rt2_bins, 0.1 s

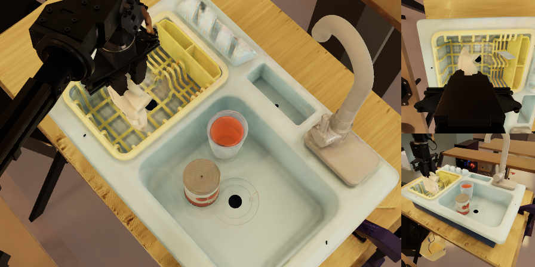R 276 116 137, 0 2 -100, 100 -5 -1, 11. Camera 123 -168 733, 26 27 -93, 72 -70 0

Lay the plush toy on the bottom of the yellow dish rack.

0 128 128 118 128 128 128 254
